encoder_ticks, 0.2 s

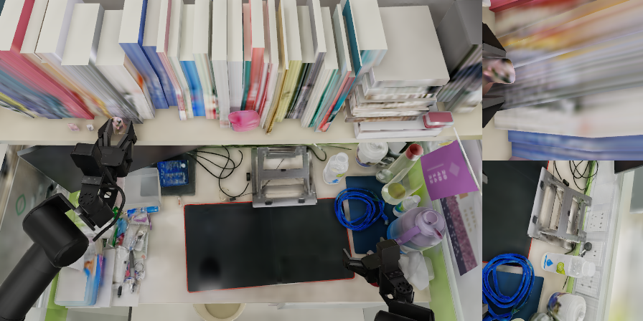R joints 23 -13 -28 -151 1 70 41, 356 -344 223, 78 18 -60, 25 -97 3, 107. L joints -52 69 -35 -120 88 25 37, 591 278 518, 99 -13 -12, -13 -99 0, 41. Camera 145 5 1295, 41 -1 -91, -3 -100 0
2309,1897,1727,332,2058,2840,2519,107,1454,2837,1649,688,3051,2334,2464,41

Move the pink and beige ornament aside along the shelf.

2309,1897,1727,332,2058,2840,2519,107,1453,2837,1649,690,3051,2336,2464,39
